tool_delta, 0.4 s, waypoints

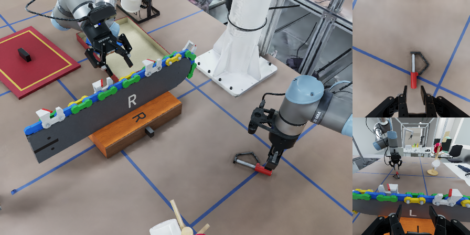R -125 703 806, 56 55 -62, -74 -1 -67, 71. L 341 839 577, 1 100 0, 42 -1 91, 38. Camera 904, 5 75 66, 100 -7 0

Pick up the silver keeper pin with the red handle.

R500500500500500500499 L499501551500500499501
